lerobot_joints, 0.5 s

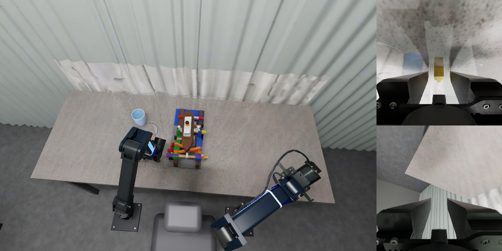R joints -56 52 50 -50 0 1, 141 -468 315, 32 -50 -80, 84 55 -1, 27. L joints -16 132 49 19 -41 -57, 374 258 14, 46 53 -71, -75 66 0, 39. Camera -82 -27 1173, 47 2 -88, 4 -100 0
{"right_j1.pos": -56.3, "right_j2.pos": 51.9, "right_j3.pos": 50.2, "right_j4.pos": -50.4, "right_j5.pos": 0.1, "right_j6.pos": 0.5, "right_grip.pos": 32, "left_j1.pos": -16.4, "left_j2.pos": 132.4, "left_j3.pos": 48.7, "left_j4.pos": 18.8, "left_j5.pos": -40.8, "left_j6.pos": -57.4, "left_grip.pos": 47}

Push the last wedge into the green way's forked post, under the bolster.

{"right_j1.pos": -56.3, "right_j2.pos": 51.9, "right_j3.pos": 50.2, "right_j4.pos": -50.4, "right_j5.pos": 0.2, "right_j6.pos": 0.5, "right_grip.pos": 33, "left_j1.pos": -16.3, "left_j2.pos": 132.7, "left_j3.pos": 48.9, "left_j4.pos": 19.1, "left_j5.pos": -40.9, "left_j6.pos": -57.3, "left_grip.pos": 0}
